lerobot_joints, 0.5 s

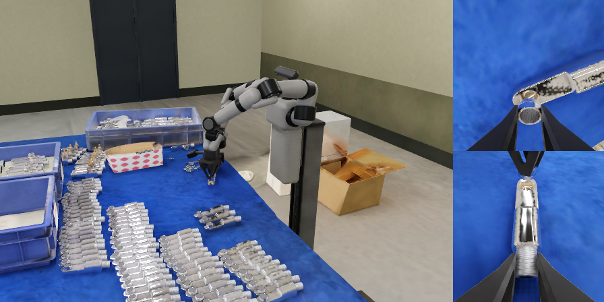R joints -41 70 -73 -126 40 3 -12, 356 -27 22, 32 80 -50, 93 -37 0, 21. L joints -101 21 -108 -80 103 51 -14, 403 84 50, -2 -10 -99, -72 -69 9, 23. Camera 908 1703 787, -32 -88 -34, -94 34 0
{"right_j1.pos": -40.6, "right_j2.pos": 69.7, "right_j3.pos": -72.6, "right_j4.pos": -126.4, "right_j5.pos": 39.9, "right_j6.pos": 3.3, "right_j7.pos": -12.1, "right_grip.pos": 23, "left_j1.pos": -101.4, "left_j2.pos": 20.5, "left_j3.pos": -107.8, "left_j4.pos": -79.9, "left_j5.pos": 103.2, "left_j6.pos": 50.9, "left_j7.pos": -13.6, "left_grip.pos": 25}

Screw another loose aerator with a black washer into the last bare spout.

{"right_j1.pos": -40.6, "right_j2.pos": 69.6, "right_j3.pos": -72.5, "right_j4.pos": -126.4, "right_j5.pos": 39.9, "right_j6.pos": 3.3, "right_j7.pos": -12.1, "right_grip.pos": 0, "left_j1.pos": -99.8, "left_j2.pos": 19.8, "left_j3.pos": -108.0, "left_j4.pos": -79.1, "left_j5.pos": 103.1, "left_j6.pos": 50.3, "left_j7.pos": -13.2, "left_grip.pos": 17}
